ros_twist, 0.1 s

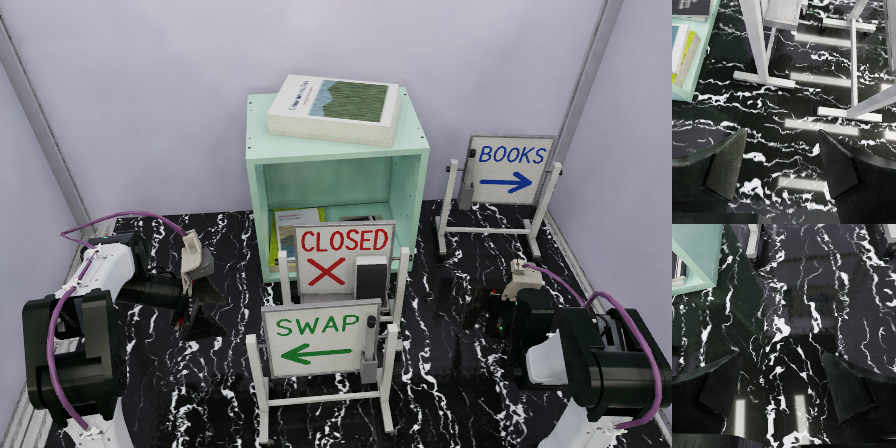R 379 -330 55, 94 -2 -34, -8 -98 -16, 87. L 343 202 144, 7 -90 -44, -99 -11 5, 77. Camera -261 44 926, 73 -6 -68, -9 -100 0

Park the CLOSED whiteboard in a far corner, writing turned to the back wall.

right_twist: {linear: {x: 0.000, y: 0.000, z: 0.000}, angular: {x: 0.00, y: 0.00, z: 0.00}}
right_gripper: {position: 0.087}
left_twist: {linear: {x: 0.116, y: -0.068, z: -0.045}, angular: {x: -0.25, y: -0.08, z: -0.21}}
left_gripper: {position: 0.076}
